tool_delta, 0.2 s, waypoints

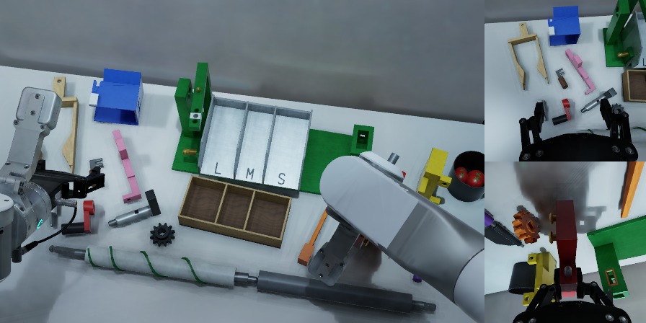R 215 965 482, 28 87 41, -82 0 57, 16. L -240 857 466, 10 71 70, 99 0 -15, 71. Camera 1043, 0 87 49, 100 0 0

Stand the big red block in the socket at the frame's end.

R482501470496502515484 L499500500500500500500
